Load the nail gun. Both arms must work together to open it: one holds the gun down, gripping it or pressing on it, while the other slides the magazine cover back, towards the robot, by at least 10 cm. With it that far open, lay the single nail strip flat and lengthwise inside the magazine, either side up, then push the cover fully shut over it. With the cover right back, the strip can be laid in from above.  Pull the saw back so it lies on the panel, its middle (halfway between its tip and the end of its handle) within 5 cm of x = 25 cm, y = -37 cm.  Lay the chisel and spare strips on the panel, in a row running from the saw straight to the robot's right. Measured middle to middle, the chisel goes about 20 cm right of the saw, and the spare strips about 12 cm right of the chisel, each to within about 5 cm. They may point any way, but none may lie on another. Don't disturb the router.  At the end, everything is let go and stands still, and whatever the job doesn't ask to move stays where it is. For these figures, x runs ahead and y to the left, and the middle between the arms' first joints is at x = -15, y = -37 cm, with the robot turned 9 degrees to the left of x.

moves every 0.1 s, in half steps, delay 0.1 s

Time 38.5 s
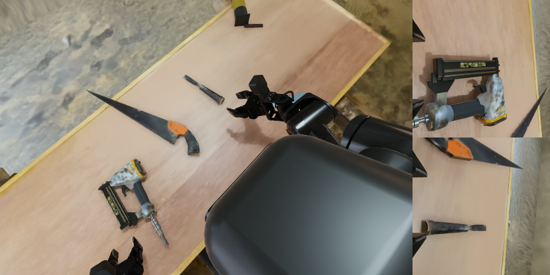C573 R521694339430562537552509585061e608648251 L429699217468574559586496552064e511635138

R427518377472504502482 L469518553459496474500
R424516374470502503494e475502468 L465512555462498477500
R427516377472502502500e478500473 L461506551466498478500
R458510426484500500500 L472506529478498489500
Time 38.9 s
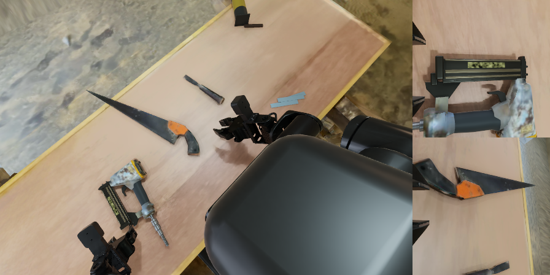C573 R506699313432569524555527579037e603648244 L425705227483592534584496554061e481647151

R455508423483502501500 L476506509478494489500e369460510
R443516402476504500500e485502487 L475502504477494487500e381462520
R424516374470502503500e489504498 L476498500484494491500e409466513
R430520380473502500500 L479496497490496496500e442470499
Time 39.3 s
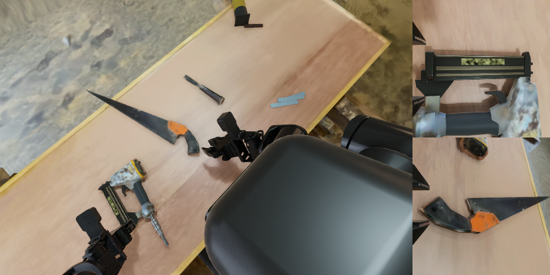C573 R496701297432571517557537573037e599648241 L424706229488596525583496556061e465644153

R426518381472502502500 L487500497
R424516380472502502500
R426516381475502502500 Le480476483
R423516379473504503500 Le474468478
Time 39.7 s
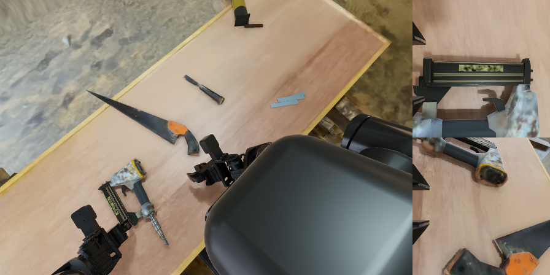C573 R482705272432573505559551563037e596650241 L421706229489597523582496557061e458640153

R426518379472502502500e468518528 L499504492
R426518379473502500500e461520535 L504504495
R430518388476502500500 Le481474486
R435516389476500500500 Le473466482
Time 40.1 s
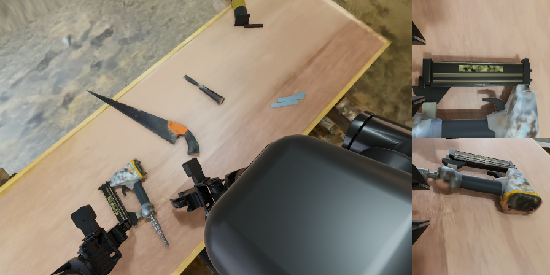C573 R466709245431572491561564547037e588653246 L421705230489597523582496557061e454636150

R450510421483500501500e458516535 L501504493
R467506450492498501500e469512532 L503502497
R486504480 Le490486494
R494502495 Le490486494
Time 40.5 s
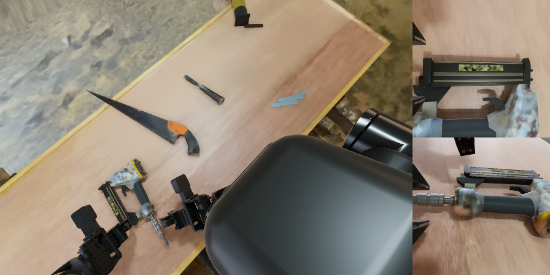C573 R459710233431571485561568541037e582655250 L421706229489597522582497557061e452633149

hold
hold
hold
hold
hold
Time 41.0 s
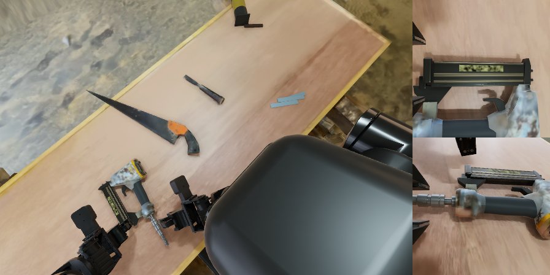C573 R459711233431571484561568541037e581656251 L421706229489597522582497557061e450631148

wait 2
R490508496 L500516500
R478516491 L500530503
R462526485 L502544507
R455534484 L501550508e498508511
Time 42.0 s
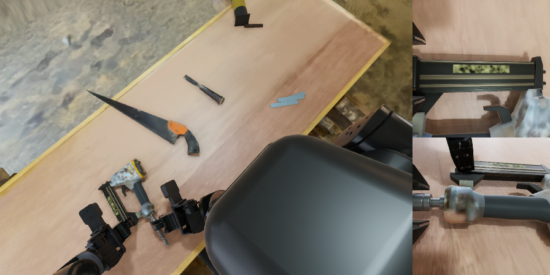C573 R449719230431571484561568541026e568657261 L420718230488597522582497557049e450633151

R499500502502500501481 L500500503502500501471
R502502501500500500491 L501502498500500500480
R502502501500500500491 L501502498500500500480
R502502501500500500491 L501502498500500500480
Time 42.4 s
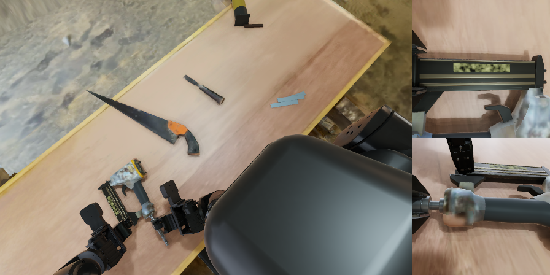C573 R448719230431570484560569541016e567657262 L420718231488597522582497557041e450633151

R502500501
R502500501
R500502500
R500502500
R502502501 L509502487
L518500473
L535500448
Re493500526 L547500432
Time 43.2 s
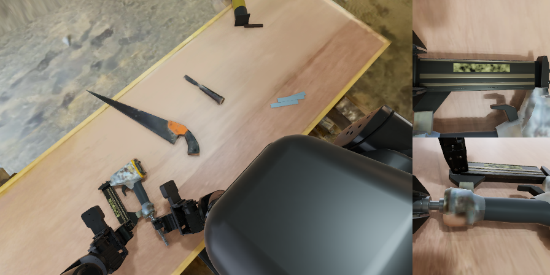C573 R448719230431570484561569541016e567657263 L423717227488597523582497557041e452631147

Re492500530 L552502426
L552502426
L553500421
L554500420
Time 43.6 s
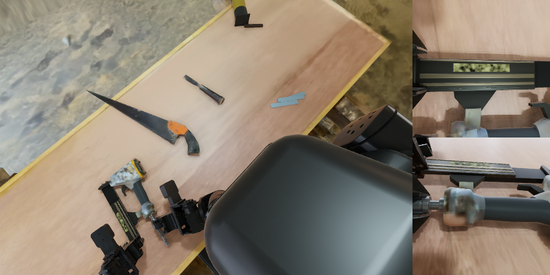C573 R448719230431570484561569540016e566657266 L433717212488596523582496557041e458622133

Re493498520 L547502432e540462455
Re492498525 L539502441e539472465
L527502460
L518502473
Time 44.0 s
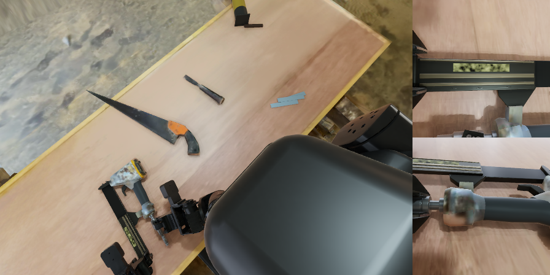C573 R448719230431570484560569540016e565657268 L440717202488597523582496557041e464615126

R500500500500500500521 L508500485498500499520
R500500503503500500521 L505502491498500499520
R500500503500500500517 L501502496498500499517
R500500500500500500505 L500500500500500500505
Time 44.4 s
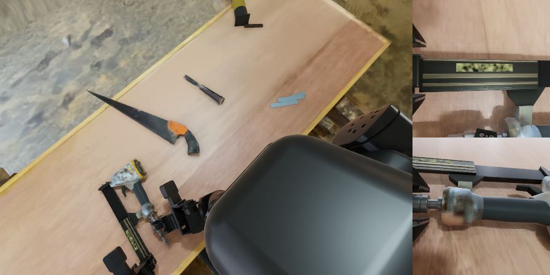C573 R449719230431571485560568541033e565657269 L442717199489597522582496557057e465613124

hold
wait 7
R514486502 L500480500
R527472505 L500460500
R562450517 L504438520510508501485
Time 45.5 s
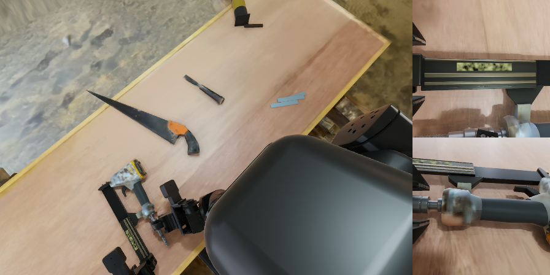C573 R450716231431570485560568542036e570657272 L442713200489597523582496557060e466611123

R591436530 L511424539521516500485
R606454558505486494500 L518440561535528499489
R607474581511474488500 L523460574547536498500
R598488610516474488500 L533472577549538495500
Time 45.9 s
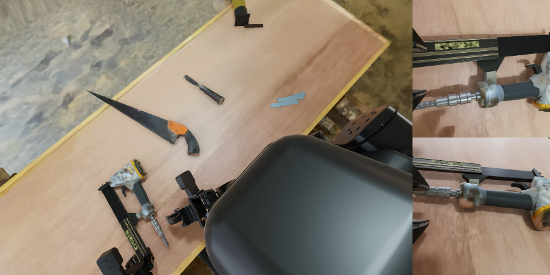C573 R468708239435574482560565547036e583655283 L445702211494590544590485541046e467606120

R592494613518474489500 L535478579548538494500
R594500614518472489500 L535482579548538494500
R592498613518472489500 L529480582549538495500
R592498616518474489500e556428570 L528480583549538495500
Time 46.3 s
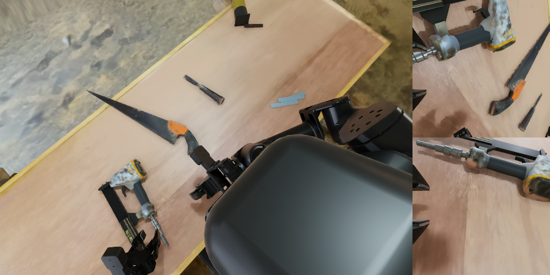C573 R489708260447581478554553565036e596643304 L452695228515566573596473505045e465608122

R592498613516472488500e553426558 L527478585551538497500e496586544
R595500613516474488500 L524476588551538497500e512606556
R595498613516474488500 L523476592552536495500
R595498613518474486500 L519474594554536497500
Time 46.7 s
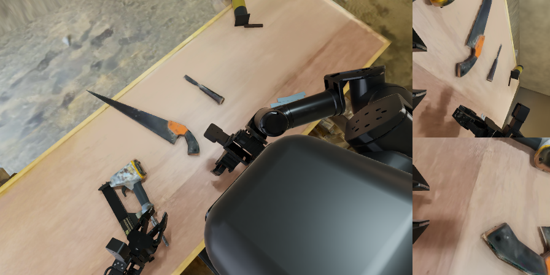C573 R509709282459588477543541580036e606627317 L459690245541535584591475466045e464624132

R594500614519472487500 L519476594552536498500
R595502616519472487500 L517474592551534497500
R597500617518474486500 L517474590548534497500
R597500614518474486500 L510482567534524498500
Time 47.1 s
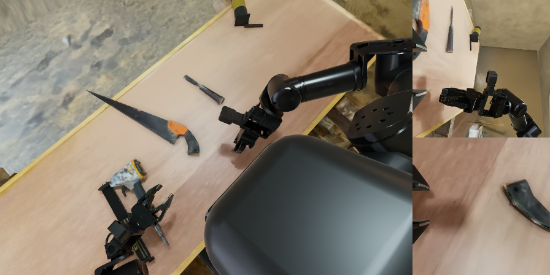C573 R532709306474594481526526593036e613610324 L466684264567499574574494433045e467646156

R597500614518474486500 L503488548523512499500
R599500611516474485500 L498496520510506498500
R601500610516474485500 L498500509
R602502608516474485500 L496500502
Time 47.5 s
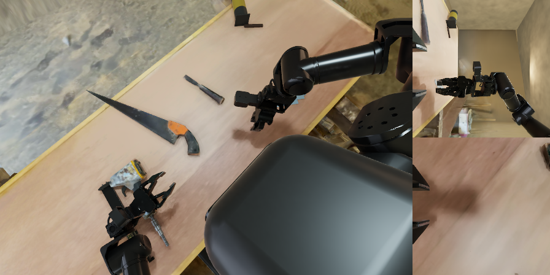C573 R549709326485598487510515598036e617600326 L467682270572491569569500428045e467651169

R600502607516474485500
R597502601515476486500
R596502597515476486500
R575502569509484489500
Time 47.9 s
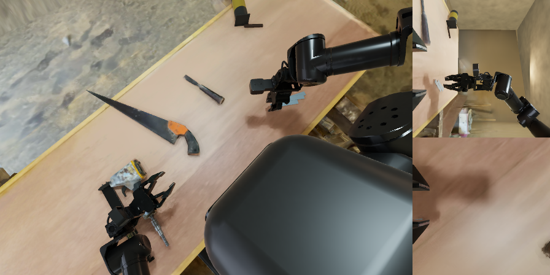C573 R568710348495600496491503600036e621593325 L467682270572491569569500428045e467651169

R554504539505492491500
R526502515501496496500
R513502501
R507502498
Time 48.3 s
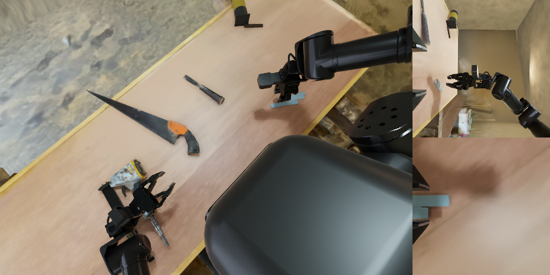C573 R576710357499600500485500599036e622591324 L467682270572491569569500428045e467651169

R508502497
R507502498
R505502497
R505500497
R507500495
R505502497
R505502497
R504502495
R504502495
R504502495
R502520489
R500538484
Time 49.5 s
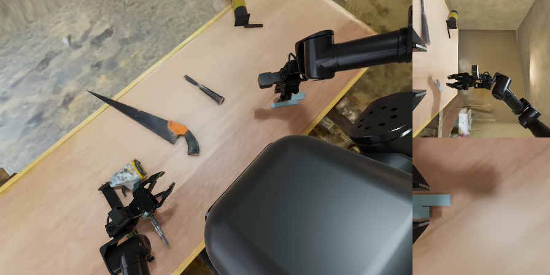C573 R576710357499600500485500599036e621592324 L467682270572491569569500428045e467651169

R497562482
R497574482
R500560484
R504540493
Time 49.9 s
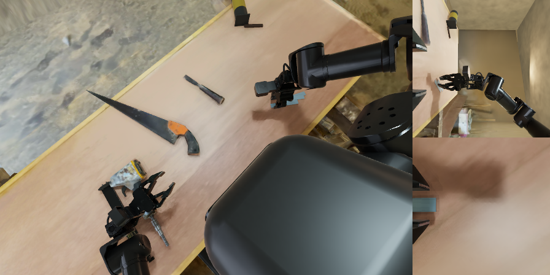C573 R575722354499600500485500599036e619599324 L467682270572491569569500428045e467651169

R503522500
R503514497
R504506498
R504506498
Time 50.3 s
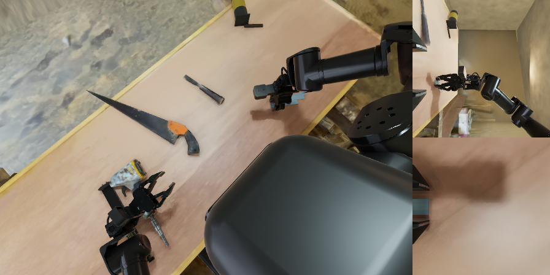C573 R575726354500600500485500599036e618603324 L467682270572491569569500428045e467651169

R503506497
R503506497
R504506498
R503506497
R503506497
R503506497
R503506497
R504506498
R504506498
R503506497
R503506497
R503504497501498498472
R503504497501498498472
R505500494500500500481
R508500499501500498489
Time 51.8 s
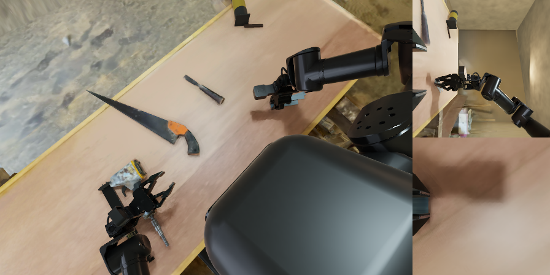C573 R575725354499600500485500599020e618602324 L467682270572491569569500428045e467651169

R507500498500500497489
R504500498498500499489
hold
hold
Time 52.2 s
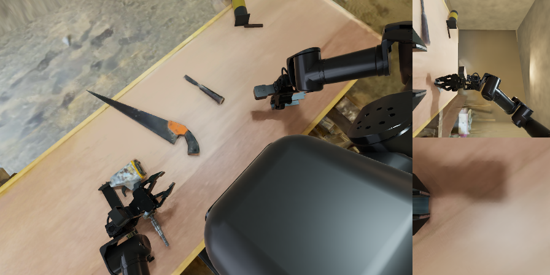C573 R575725353500600500485500599019e618601324 L467682270572491569569500428045e467651169

R501480498
R501462498
R484424491499498504490
R463394481496498510490
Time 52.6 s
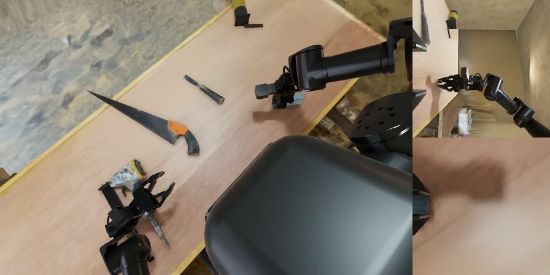C573 R575720352500600499485501599019e620598324 L467682270572491569569500428045e467651169

R427404459488492532490
R401428440479486548490
R400446426475484550490
R403456417475486547490
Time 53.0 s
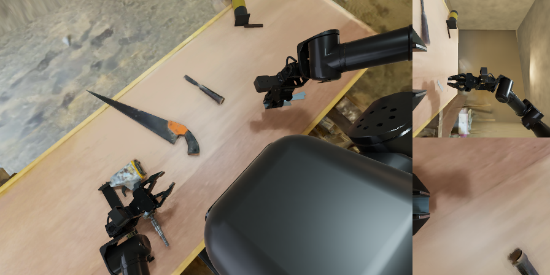C573 R555701340470594484474508596019e624586323 L467682270572491569569500428045e467651169

R401458413475486547490
R398458413475486547490
R398460416475486547490
R398460416473486548490
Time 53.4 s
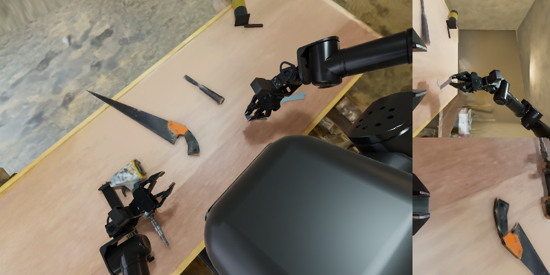C573 R533691323442573464460513591019e623591323 L467682270572491569569500428045e467651169

R397460415473486548490
R395462416473486548490
R395460416473486548490
R397460417473486548490e460620473
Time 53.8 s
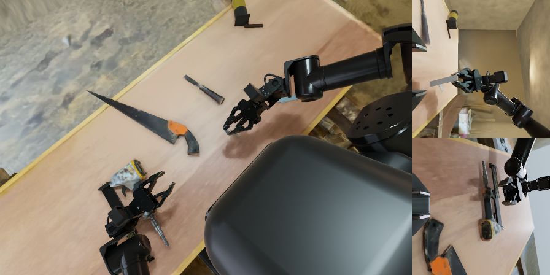C573 R513683308427544448447513584019e617604323 L467682270572491569569500428045e467651169

R395458416473486548490e448630459
R391456421473490548490
R396458424476490548490
R399458427477488547490
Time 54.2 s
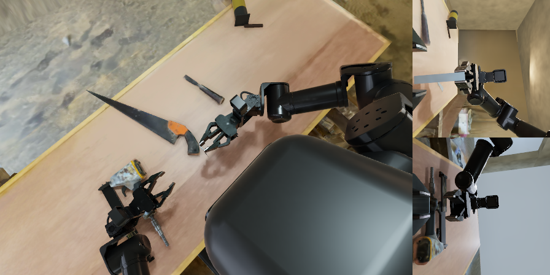C573 R492674290424506435435507576019e605629316 L467682270572491569569500428045e467651169

R424470450484492534490
R449480471490496520490
R477492490495498509490
R490494499e492510488
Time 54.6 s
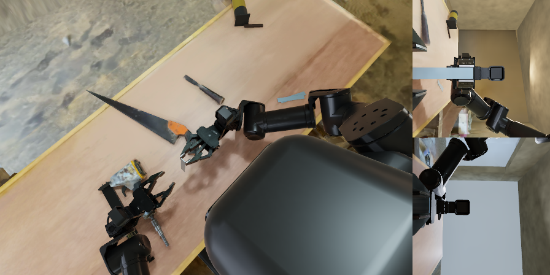C573 R478669280429483431430501572019e591643308 L467682270572491569569500428045e467651169

R499498504
hold
hold
hold
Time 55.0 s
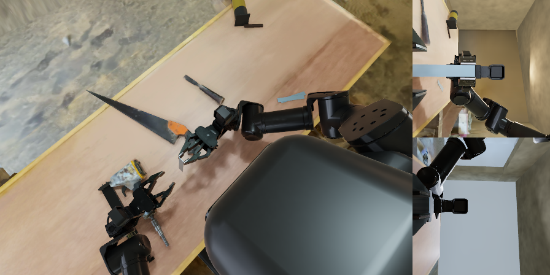C573 R478668280429482431430500572020e590644307 L467682270572491569569500428045e467652170

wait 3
L511500512
L521498521
L538492533
L547492541502500501500
L543492535
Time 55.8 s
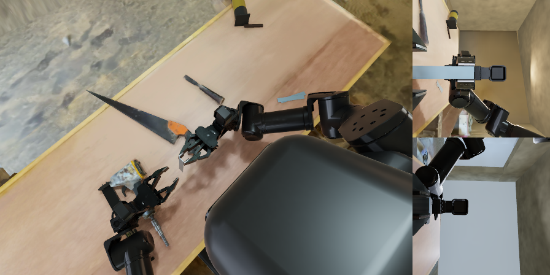C573 R478668280429482431430500572020e590644307 L473682276571492570570500429045e468652171

L534492528
L519496514500500500463
L509498505500500500463
L503500500500500500474
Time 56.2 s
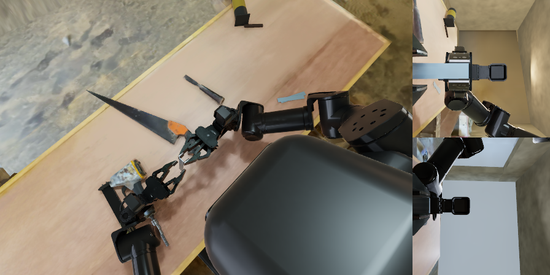C573 R478668280429482431430500572020e590644307 L477681280571491570570501428027e470653172

L503502500500500500489
L503502500500500500489
L503502500500500500489
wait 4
R500500500500500500527
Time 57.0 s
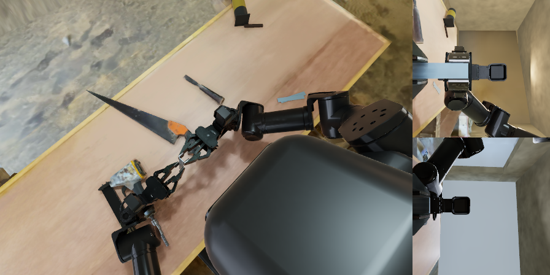C573 R478668280429483431430500572019e590644307 L477681280571491570570501429019e470653172

R500500500500500500527
R500500500500500500520
R500500500500500500506
hold
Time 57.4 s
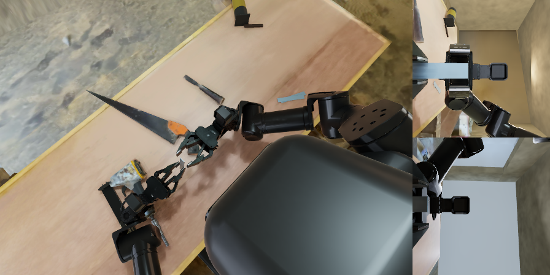C573 R478668280429483431430500572045e590644307 L477681280571491570570501428019e470653172

hold
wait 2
R512504513 L484502488
R524508524 L470504476
R534528546499510492521 L445514465485488502490
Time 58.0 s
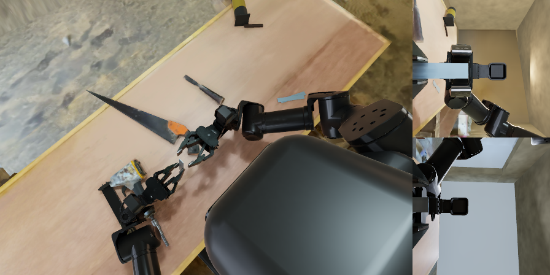C573 R480668282430482431430500571045e592643307 L475681277571491569570500428019e469652169

R536540559499516483521 L430522462468476503490
R524540548495530469514 L425526461456468504490
R511532533494540458500 L428526466454464504490
R512528516493540457500 L431526466451464505490
